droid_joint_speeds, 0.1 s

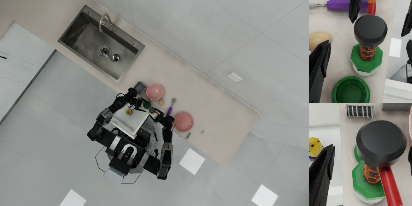R joints 26 129 -82 -11 50 -29, 421 -14 143, 19 91 -36, 98 -20 0, 61. L joints -21 132 -119 37 -53 46, 433 53 195, 9 -88 -46, -99 -10 0, 65. Camera 422 -28 1478, 5 3 -100, 49 -87 0

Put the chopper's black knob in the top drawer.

[-0.20, -0.22, 0.33, -0.05, 0.16, -0.06, 0.66, -0.15, -0.03, 0.24, -0.37, 0.11, -0.19, 0.31]
